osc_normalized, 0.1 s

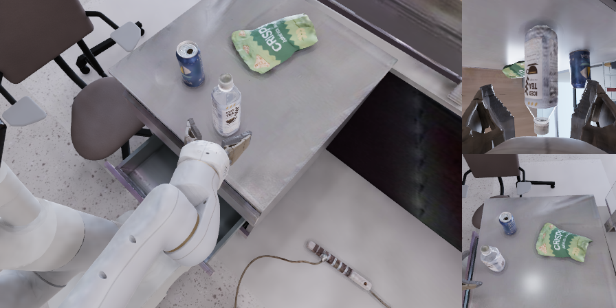R 423 -123 117, 76 41 -50, -47 88 0, 120. Camera 230 -327 676, 27 24 -93, 67 -74 0

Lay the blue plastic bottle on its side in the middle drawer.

[0.001, -0.001, 0.002, 0.000, 0.000, 0.000, -0.31]
